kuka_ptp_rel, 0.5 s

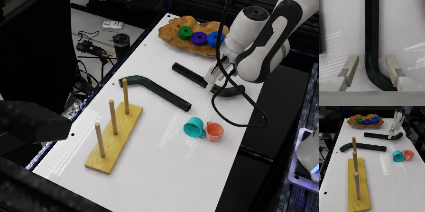R joints -15 4 -3 -163 -3 182 47, 403 -133 50, 22 -8 -97, -26 -96 2, 58. Camera 229 709 870, 28 -60 -75, -90 -43 0

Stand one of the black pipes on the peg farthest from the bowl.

PTP_REL {A1 1.00, A2 6.57, A3 -0.77, A4 1.55, A5 0.61, A6 5.05, A7 -0.24}
GRIP(18.4)
